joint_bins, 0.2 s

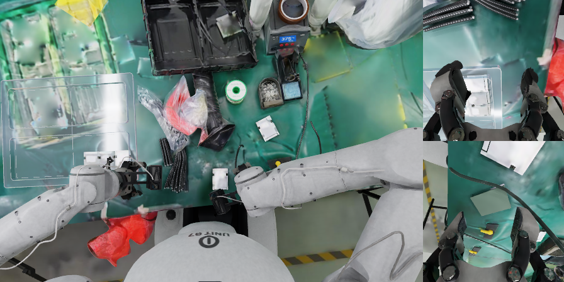R joints 8 -62 -42 -128 -31 -5 61, 188 -106 72, -1 0 -100, 91 42 -1, 71. L joints 73 -14 -40 -132 53 -33 -53, 194 237 88, -1 -23 -97, -100 0 1, 78. Camera 287 -13 977, 3 2 -100, -1 -100 -2

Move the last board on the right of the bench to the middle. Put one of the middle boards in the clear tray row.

140 137 115 123 105 100 115 150 125 108 133 124 128 136 103 164
